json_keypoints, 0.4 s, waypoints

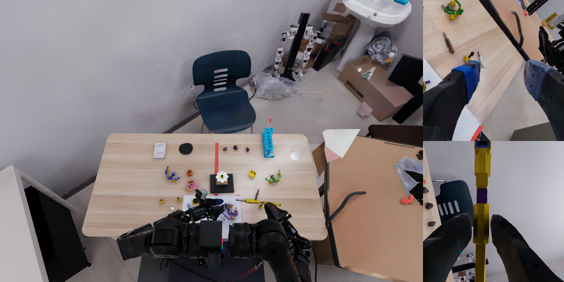R 184 -202 227, 79 60 15, 0 -25 97, 13. L 192 -24 211, 41 -89 -20, -63 -44 64, 39. Camera -139 9 1249, 53 2 -85, 1 -100 -2
{"right": {"points": [89.9, -274.3, 208.8, 184.2, -198.2, 211.0, 184.3, -206.3, 242.7]}, "left": {"points": [142.4, 83.0, 235.3, 173.0, -36.5, 229.8, 210.2, -10.9, 192.2]}}

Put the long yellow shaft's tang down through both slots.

{"right": {"points": [132.1, -271.6, 243.2, 193.8, -168.3, 240.1, 192.0, -168.5, 260.0]}, "left": {"points": [142.5, 83.1, 235.4, 173.4, -36.3, 229.8, 210.1, -11.1, 192.8]}}
